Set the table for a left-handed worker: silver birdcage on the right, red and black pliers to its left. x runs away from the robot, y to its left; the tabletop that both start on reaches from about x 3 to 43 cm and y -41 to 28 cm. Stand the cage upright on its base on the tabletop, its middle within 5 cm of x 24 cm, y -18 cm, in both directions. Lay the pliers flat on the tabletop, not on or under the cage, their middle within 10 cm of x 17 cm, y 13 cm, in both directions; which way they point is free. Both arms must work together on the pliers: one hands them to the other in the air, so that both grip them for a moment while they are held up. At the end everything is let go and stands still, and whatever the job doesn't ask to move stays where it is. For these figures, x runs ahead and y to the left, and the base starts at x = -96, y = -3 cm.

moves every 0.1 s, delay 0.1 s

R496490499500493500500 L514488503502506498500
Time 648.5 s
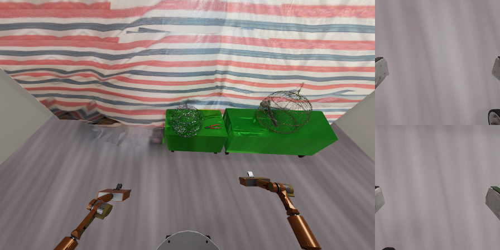C550 R606735318500591541600500500084e613647206 L385739301501591540600501496084e378642193 E500549

R489481498499485500500 L527477505504513496500
R489477499499483499500 L532473505505515495500
R489477498499483499500 L529473504505515496500
R488478498499483499500 L530474504505515496500
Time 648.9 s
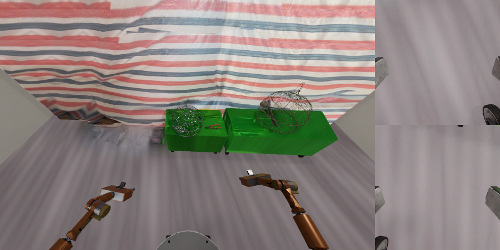C550 R603727318493592539598499521084e620646207 L396730303513589544598496479084e372640192 E500549

R489478498499483499500 L530474505504515495500
R489477498499482500500 L531473505504515495500e471494510
R489477498499483500500 L530473505505515496500
R489477499499483499500 L530473504505515496500
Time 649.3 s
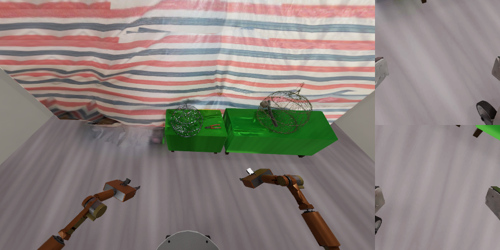C550 R599717317484592535589498546084e630644209 L409719305529584545590492458084e362638195 E500549

R489477499499483499500 L530473505505515495500
R489477499499483499500 L530473505504515495500
R489477499499483499500 L531473505504514495500
R489477499499483499500 L531473505505514495500
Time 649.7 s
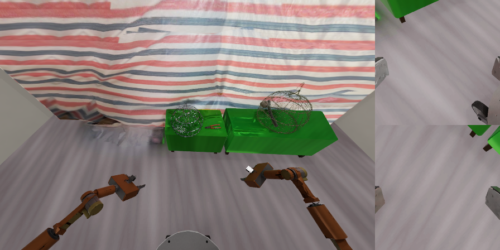C550 R595707316478593529574497567084e638642216 L422707307545579543578489438084e352636202 E500549

R489477499499483500500 L531473505505515496500
R489477499499483500500 L530473505505515496500
R489477498499483499500 L531473505505515495500
R489477498499483499500 L530473505505515495500
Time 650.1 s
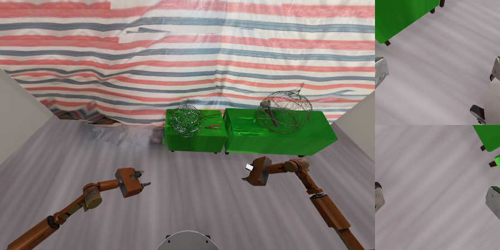C550 R591698316472594521554497584084e645640224 L436696310559572537562489422084e345635214 E500549

R489477499499482499500 L530472505505515495500
R489477499499483499500 L530473505504515495500
R489476499499483499500 L531473505504515496500
R490476499499483499500 L531472506505514496500
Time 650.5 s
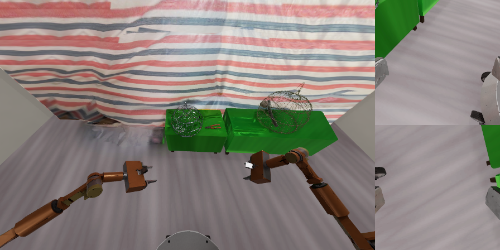C550 R587688315470595512531498595084e649639235 L449684312571565527542491410084e341634230 E500549

R490477499499483499500 L531473506505514495500
R489477499499483500500 L530473505505515495500
R489476499499482500500 L530472506505515495500
R489477499499482499500 L530473506504514495500
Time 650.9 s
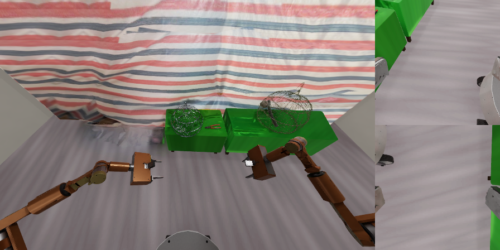C550 R583678314469595502505499600084e650636246 L463671314581557515520496402084e342632247 E500549

R489477499500483499500 L531473505504514496500
R493486500500491500500 L518485503503508498500
R497496500 L505496501
L499502499
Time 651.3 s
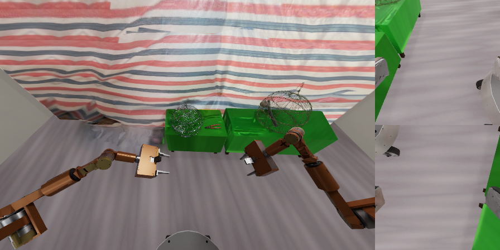C550 R580670314470595497486498599084e649635256 L472662316585553505505501400084e346631260 E500549

R499501499 L499502499
L499501499
L499501499
hold
B505500501
B510500501
B515500501
B518500500
B519500500
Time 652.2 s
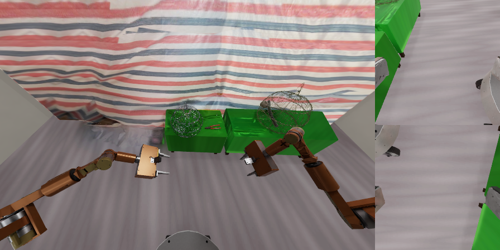C550 R580670314470595497486499599084e649635256 L472663316584553505505501400084e346631260 E500549

B519500500
B519500500
B519500500
B519500500
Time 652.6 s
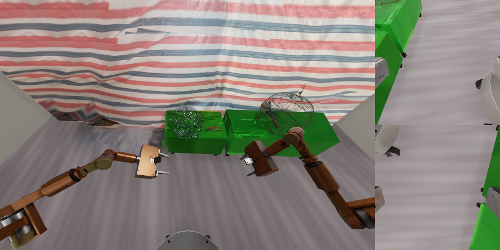C550 R580670314470595497486499599084e649635256 L472663316584553505505501400084e346631260 E500549

B519500500
B519500500
B519500500
B519500500
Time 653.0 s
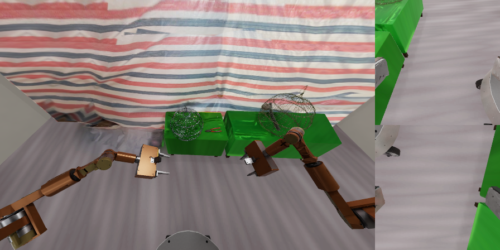C550 R580670314470595497486499599084e649635256 L472663316584553505505501400084e346631260 E500549

B519500500
B519500500
B519500500
B519500500
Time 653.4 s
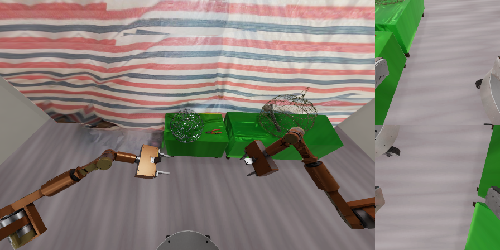C550 R580670314470595497486499599084e649635256 L472663316584553505505501400084e346631260 E500549

B519500500
B519500500
B519500500
B520500500
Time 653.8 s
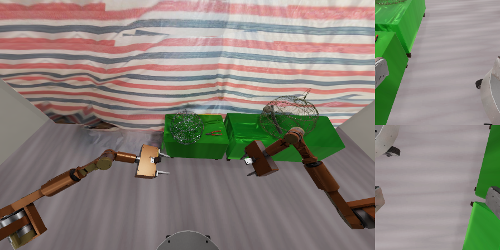C550 R580670314470595497486499599084e649635256 L472663316584553505505501400084e346631260 E500549

B520500500
B520500500
B519500500
B519500500
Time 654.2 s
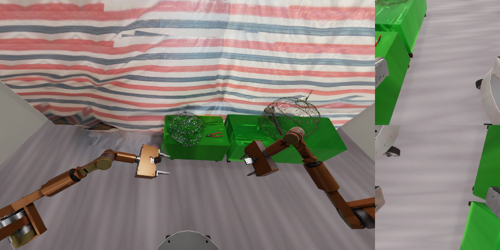C550 R580670314470595497486499599084e649635256 L472663316584553505505501400084e346631260 E500549

B519500500
B519500500
B519500500
B519500500
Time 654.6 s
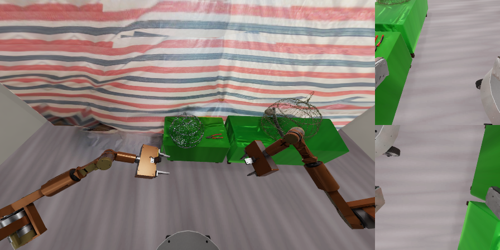C550 R580670314470595497486499599084e649635256 L472663316584553505505501400084e346631260 E500549

B519500500
B519500500
B519500500
B519500500
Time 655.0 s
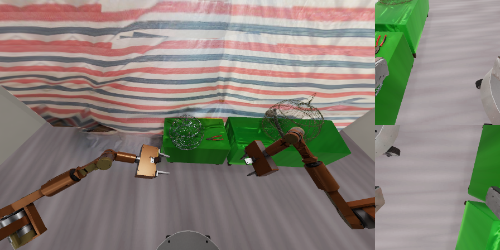C550 R580670314470595497486499599084e649635256 L472663316584553505505501400084e346631260 E500549

B519500500
B519500500
B519500500
B519500500
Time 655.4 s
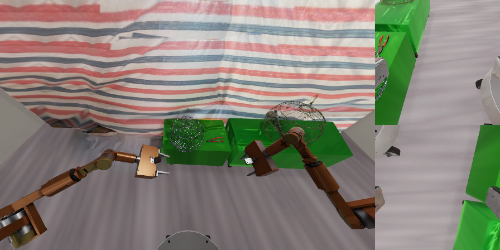C550 R580670314470595497486499599084e649635256 L472663316584553505505501400084e346631260 E500549

B519500500
B519500500
B519500500
B519500500
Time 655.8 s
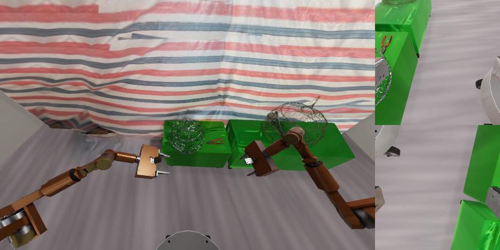C550 R580670314470595497486499599084e649635256 L472663316584553505505501400084e346631260 E500549

B519500500
B519500500
B519500500
B519500500
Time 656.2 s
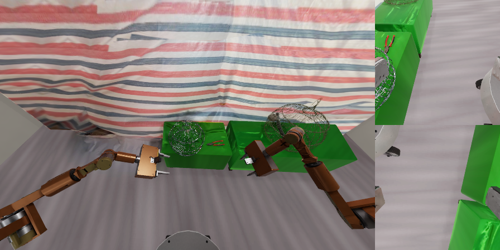C550 R580670314470595497486499599084e649635256 L472663316584553505505501400084e346631260 E500549

B519500500
B519500500
B519500500
B519500500
